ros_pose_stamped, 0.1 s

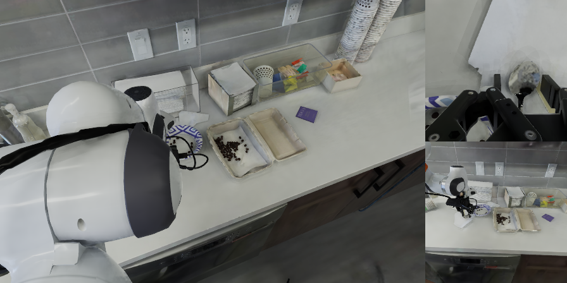R 525 7 195, 0 0 -100, -8 100 0, 52. Camera 23 -131 998, 59 -5 -80, -9 -100 0
pose: {position: {x: 0.5253, y: 0.0072, z: 0.1946}, orientation: {x: 0.041, y: -0.999, z: 0.002, w: 0.002}}
gripper: {position: 0.0520}

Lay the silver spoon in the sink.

pose: {position: {x: 0.5212, y: 0.0101, z: 0.1947}, orientation: {x: 0.031, y: -1.000, z: 0.003, w: 0.001}}
gripper: {position: 0.0116}
